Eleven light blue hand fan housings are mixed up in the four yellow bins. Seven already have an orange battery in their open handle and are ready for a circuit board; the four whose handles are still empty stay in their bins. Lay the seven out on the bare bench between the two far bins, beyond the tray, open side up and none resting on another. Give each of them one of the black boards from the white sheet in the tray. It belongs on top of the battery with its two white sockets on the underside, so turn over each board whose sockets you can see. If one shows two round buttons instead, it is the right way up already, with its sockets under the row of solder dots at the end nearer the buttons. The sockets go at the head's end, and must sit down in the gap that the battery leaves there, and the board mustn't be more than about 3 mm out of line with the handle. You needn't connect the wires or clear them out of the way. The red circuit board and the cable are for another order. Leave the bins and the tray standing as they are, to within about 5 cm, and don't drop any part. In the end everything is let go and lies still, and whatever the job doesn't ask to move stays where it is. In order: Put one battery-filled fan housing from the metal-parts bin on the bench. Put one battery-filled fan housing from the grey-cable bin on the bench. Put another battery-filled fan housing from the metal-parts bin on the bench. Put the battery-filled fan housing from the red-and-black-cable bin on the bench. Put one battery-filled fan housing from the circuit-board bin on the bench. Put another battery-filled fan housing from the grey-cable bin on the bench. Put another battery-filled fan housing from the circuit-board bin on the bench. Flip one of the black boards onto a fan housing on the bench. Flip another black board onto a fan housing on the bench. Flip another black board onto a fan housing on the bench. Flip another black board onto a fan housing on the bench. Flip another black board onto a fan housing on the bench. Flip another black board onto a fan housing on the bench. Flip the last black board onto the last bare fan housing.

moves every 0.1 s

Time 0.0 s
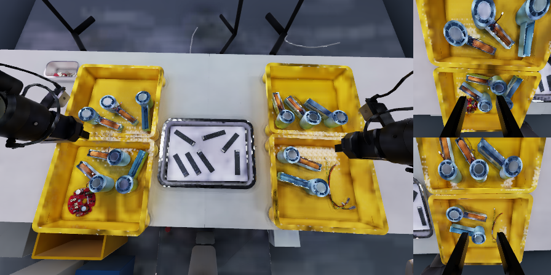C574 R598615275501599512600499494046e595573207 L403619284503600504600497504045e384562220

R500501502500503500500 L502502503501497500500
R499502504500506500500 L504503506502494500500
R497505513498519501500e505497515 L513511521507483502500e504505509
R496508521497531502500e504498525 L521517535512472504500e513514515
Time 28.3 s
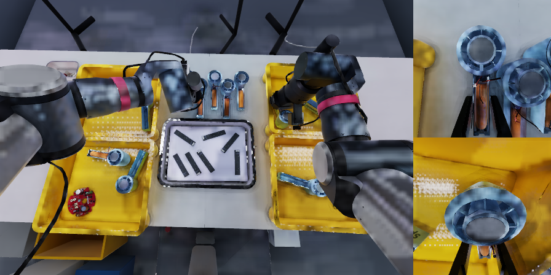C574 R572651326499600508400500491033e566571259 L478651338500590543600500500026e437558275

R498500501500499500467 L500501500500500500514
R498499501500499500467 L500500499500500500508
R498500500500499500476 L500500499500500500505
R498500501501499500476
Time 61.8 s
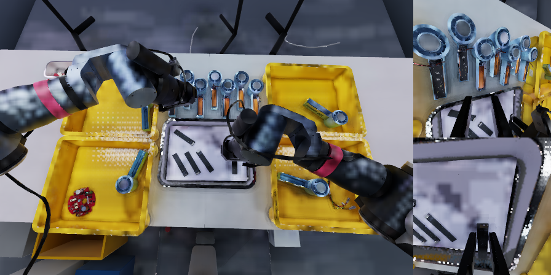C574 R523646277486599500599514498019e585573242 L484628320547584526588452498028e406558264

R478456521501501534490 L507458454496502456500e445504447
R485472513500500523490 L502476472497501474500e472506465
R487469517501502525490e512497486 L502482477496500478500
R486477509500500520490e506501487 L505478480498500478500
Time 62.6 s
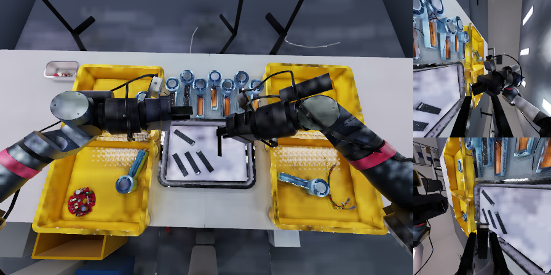C574 R507618289418557500557582500019e591572235 L489603296596521517521402498028e395571233

R470444529500502547490 L503475472496500471500
R474453523499501540490 L502484486499500484500
R477460520499501534490 L501495493499500494500
R486474513500501521490e471511507 L499498498
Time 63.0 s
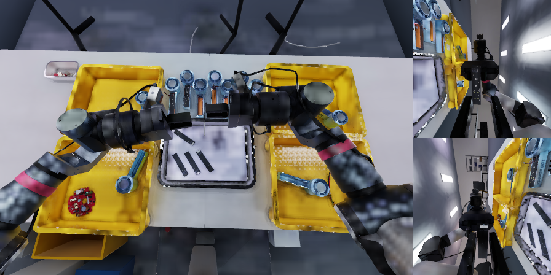C574 R496600298400506501506600499019e578580237 L490597290599500517500400500028e400577224

R493487506500501510490 L500501498
R498494503501500504490
R499497501
R500498501
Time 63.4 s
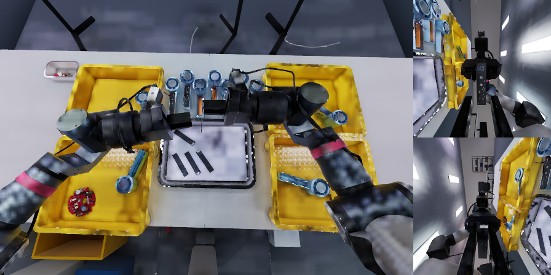C574 R495598299400500501500600499019e574581238 L490597290599500517500400500028e400577224

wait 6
L502500498
L504500497
L510500498
L514499501
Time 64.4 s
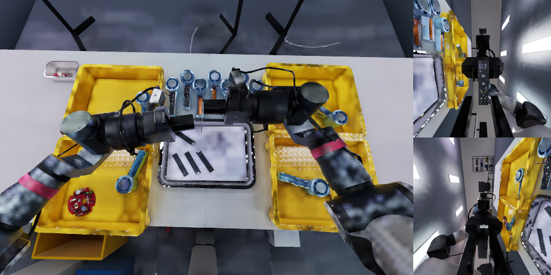C574 R495598299400500501500600500019e574581238 L492598289599500517500400500028e401578224

L513498502
L511498502
L507499502
L503499501
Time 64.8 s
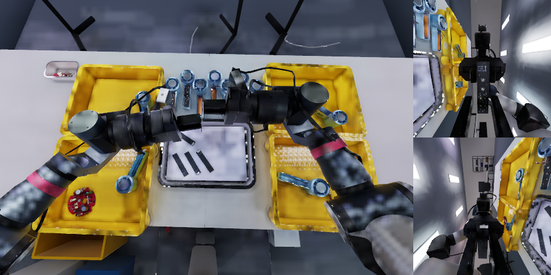C574 R495598299400500501500600500019e574581238 L496598289599500516500400500028e402579225

L501499501500500500473
L501499501500500500473
L500500501500500500483
L500500501500500500483
L500500501500500500483
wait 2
R500500500500500500514
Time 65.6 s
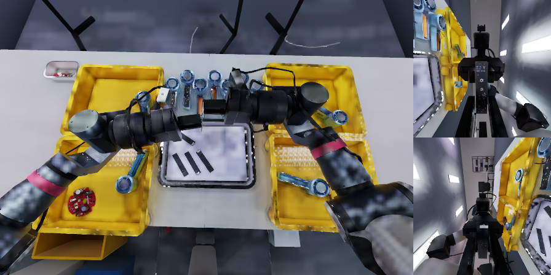C574 R495598299400500501500600500020e574581238 L496597290599500516500400500019e403579225

R500500500500500500512
R500500500500500500508
hold
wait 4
R506501500 L497500500
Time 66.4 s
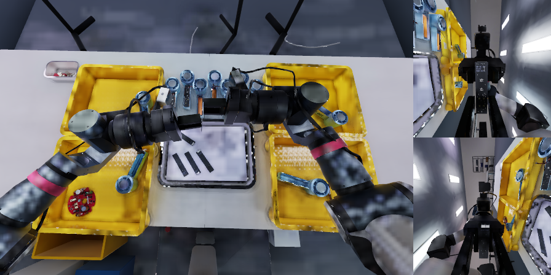C574 R496598299400499501499600500029e575581238 L496597290599500516500400500019e402579225

R511501500 L495500499
R525501498500502499500 L492505501500500505490
R536501495500503499500 L490511504500499511490
R543501488500507500500 L497523513501498525490
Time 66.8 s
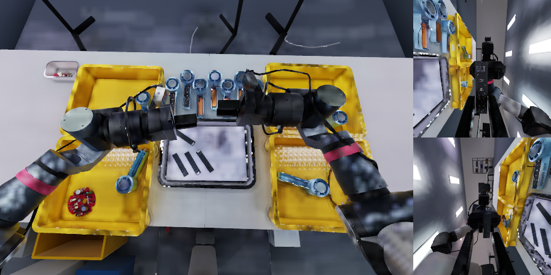C574 R506597297400499504499600500029e580580233 L493602292597514518514401502019e398575228

R545501481500511500500 L504534519501498536490
R540503480499511499500 L508529514502501532490
R521501489499505499500 L505523513504501526490e497472545
R518500491500505500500 L505523510503502525490e511489532
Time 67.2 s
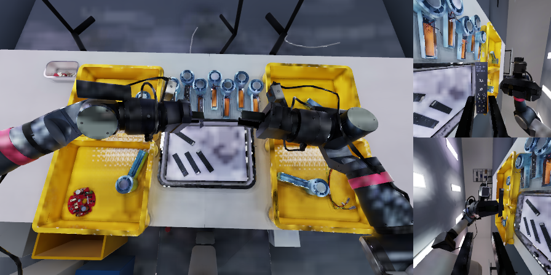C574 R519597291401500516500600500029e587579220 L495614299582554520555417501019e395562248

R513499494501504500500e501501485 L503521515503499525490
R508503496 L505530523504498535490
R502499499 L506539527504499544490
R502500499 L509537527505500544490
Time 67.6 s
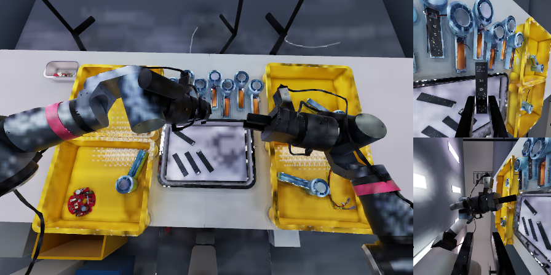C574 R522598290402500518500600501029e587579216 L496629308540588526591459500019e412564262

L508536526504500542490
L506527519502500531490
L504517512502500521490e552500506
L499510507501500511490e527502500
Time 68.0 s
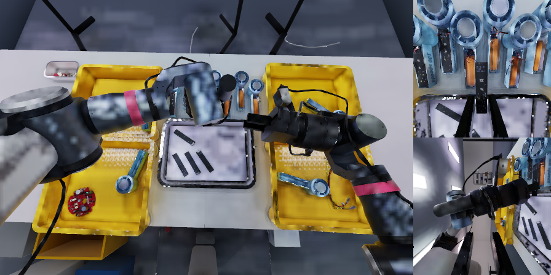C574 R522598289402500518500600501029e587579216 L499640315502596529600498499019e439564271

L501504500
L498501501
hold
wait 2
L497502502
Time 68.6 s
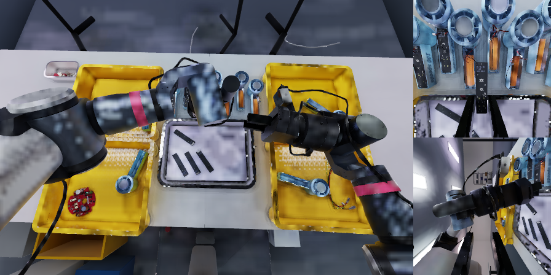C574 R522598289402500518500600500029e587579216 L499640315501596529600499499019e440565270

L495504505
L490510511501499501490
L486515515
L486515513
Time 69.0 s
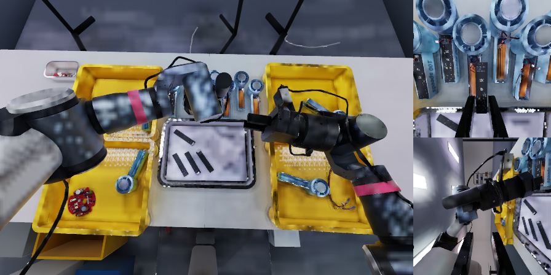C574 R522598289402500518500600500029e587579216 L495644321500595530600500499019e440565270

L488513510
L493508506
L496505502
L499502500
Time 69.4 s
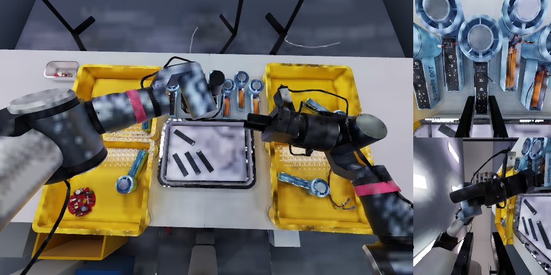C574 R522598289402500518500600500029e587579216 L492647323500595530600500499019e440565270

hold
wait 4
L500502500
L500503501
L501502501
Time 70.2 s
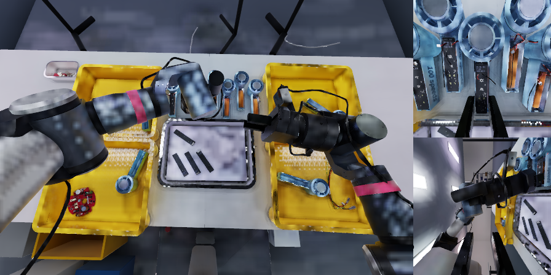C574 R522598289402500518500600500029e587579216 L492648323500595530600500499019e441565270

L501502500
hold
hold
L500500500501500500514
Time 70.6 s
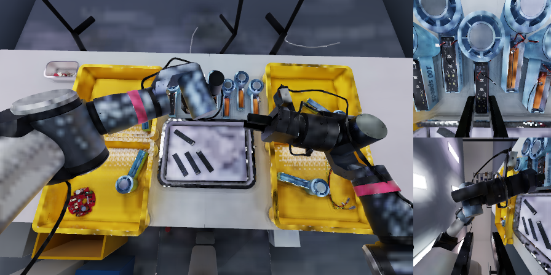C574 R522598289402500518500600500029e587579216 L492648323500595530600500500019e441565270

L500500500501500500510
L500500500500501500506
hold
hold
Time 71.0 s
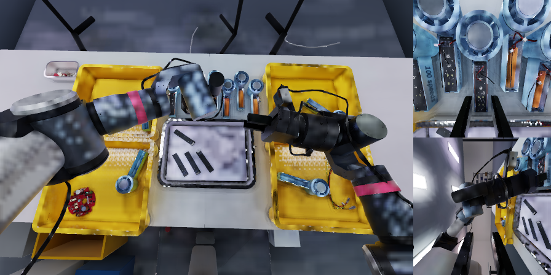C574 R522598289402500518500600500029e587579216 L492648323500595530600500499028e441565270

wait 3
L500496500
L500493499
L501487494500498500500
L501483490499497500500
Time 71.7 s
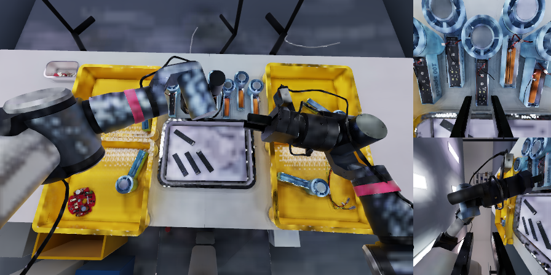C574 R522598289402500518500600500029e587579216 L492645321499595530600500501028e439565270

L502490474496492499500
L502499459492485499500
L503505442489480498500
L505506434488476497500
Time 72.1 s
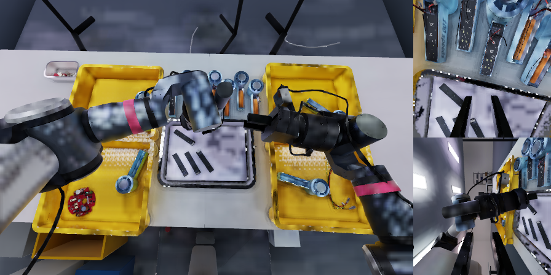C574 R522598289402500518500600500029e587579216 L492644303495598517596500527028e436569267

L506507432488476496500
L505507434489476495500
L504505448491482495500
L503504461493487496500
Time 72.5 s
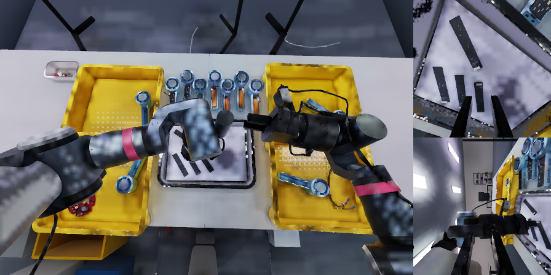C574 R522598289402500518500600500029e587579216 L494647279499600502583500555028e434576258

L502501480497493498500
L500501491499498499500
L500500498
hold
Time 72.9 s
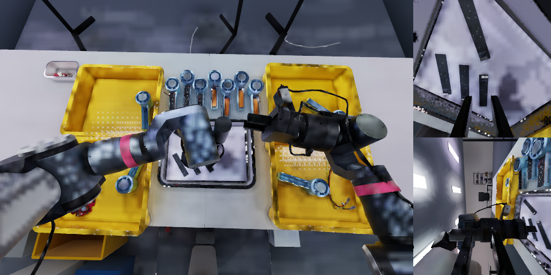C574 R522598289402500518500600500029e587579216 L494647275500600500581500559028e432578255

hold
hold
L502503501
L503507502500501500500
L502514501
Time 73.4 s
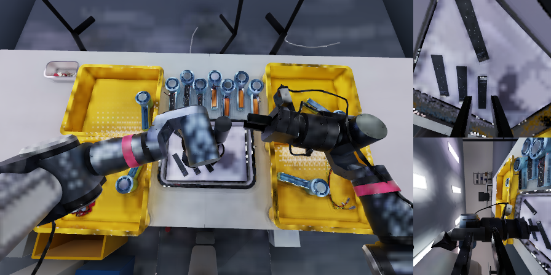C574 R522598289402500518500600500029e587579216 L494649276500600500581500558028e433578255

L502520501
L501516499
L500510498
L500506499
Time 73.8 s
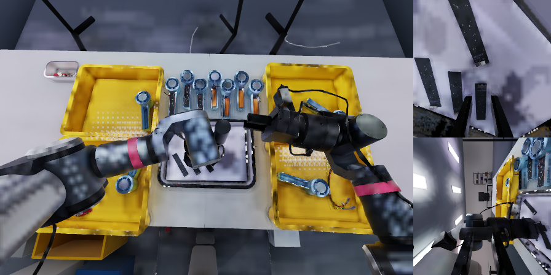C574 R522598289402500518500600500029e587579216 L495654276500600500581500558028e435579254

L500504499
L500502499500501500473
L500501499500501500473e499498504
L500501498500500500483
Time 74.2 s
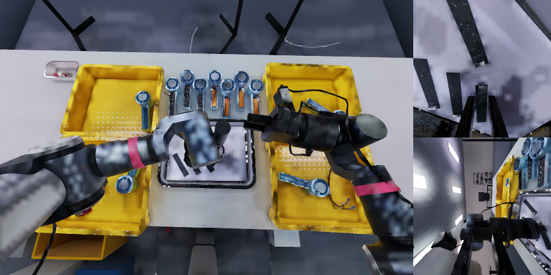C574 R522598289402500518500600500029e587579216 L495655276501600500582499558019e435579255

L499501499500500500483
L499501499500500501483
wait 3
L499500499
R495500500 L499492499499501499490
R489500500 L500483500
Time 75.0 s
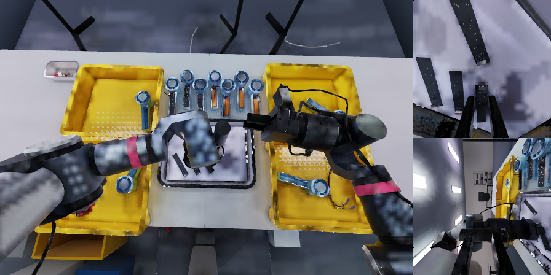C574 R521598290402500519500600500029e586580216 L494653275500600499582500557019e432578255

R471500500 L502473508501504488490
R457500500 L503467513502508477490
R457499499 L499460519504512467490
R464499499 L502452522505515459490
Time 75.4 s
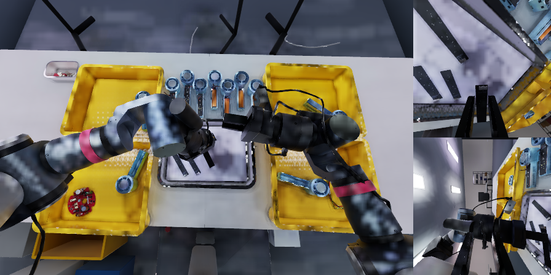C574 R506598290402500519500600500029e581582216 L497638281539592499583465542019e415574253

R479499500 L499449525508512459490
R492498500 L498469517506505476490
R497500501 L498476511504505480490
R498500501 L502476510505506480490
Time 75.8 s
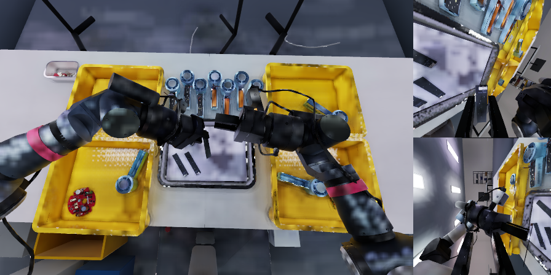C574 R503598289402500518500600500029e580583216 L497623287573568498566430527019e401570248

L496474517506503478490e495507482
L500474513506503479490e501511482
L499471516506502475490
L500474513507503478490
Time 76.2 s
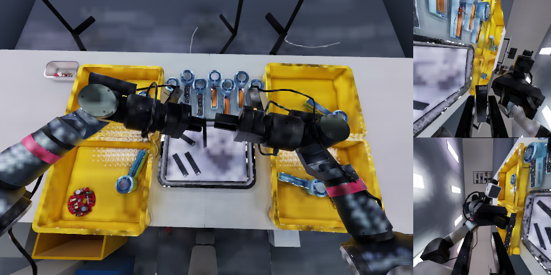C574 R503598290402500518500600500029e580583217 L497612292591541498541410515019e402573242

L499470517509501474490
L500459519512502466490
L499469516508500474490
L499481512505499485490
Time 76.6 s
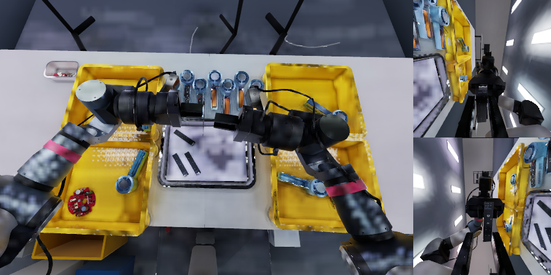C574 R502598290402500518500600500029e579583217 L497599298600505499505400501019e411579240

L500489506503500493490
L500496503
L500498501
L500498501
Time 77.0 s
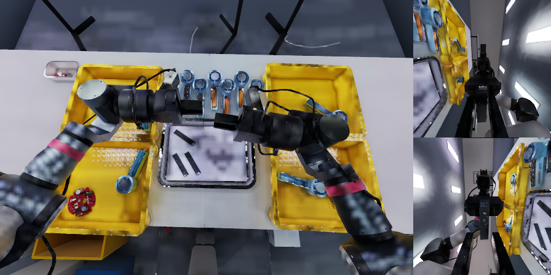C574 R502598290402500518500600500029e579583217 L497598299600501499501400500019e412580241

L500497501
L500497501
L500498501
L500498501
L500498501
L500498501
L500497501
L500497501
L500498501
L500498501
L500497501
R497501499 L500497501
R495503499499500500500 L500498501
R490503500 L500498501
R486502502 L500497500
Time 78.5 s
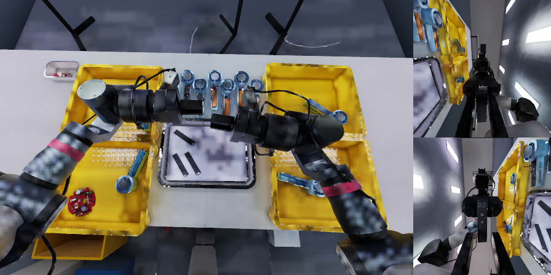C574 R499599290402500519500600500029e578584217 L497598299600501499501400500019e412580241

R486500502 L500498500
R489499502 L500498501
R494499501
R497499500
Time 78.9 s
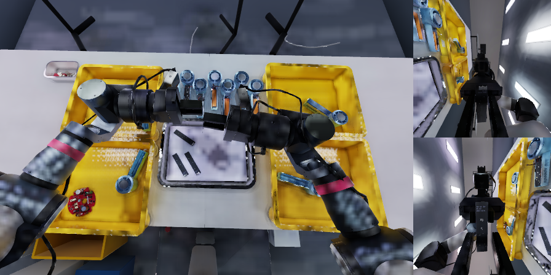C574 R496599290402500519500600499029e576585218 L497598299600501499501400500019e412580241

R499500500500501500471
R500499500500500501471
R500500499500500500482
R500501499500500500483
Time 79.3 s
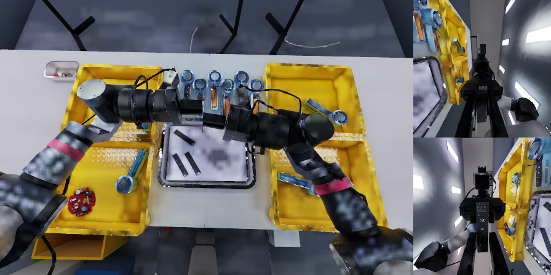C574 R495598291402500519500600500019e576585218 L497598299600501499501400500019e412580241

R501500499500500500483
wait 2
L501499500500500499514
L501499500500500499512
L500500500500500500508
L499502500
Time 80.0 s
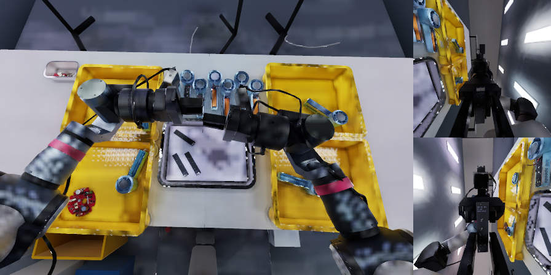C574 R495599290402500519500600499019e576585218 L497597299600500499500400500029e413580241

L499502500
L499502499
L499502499
L499502500
R503500500 L494503500
R505500499 L488503500
R513506502500501495490 L479506499498500503500
R520510504500501490490 L473509498496500506500
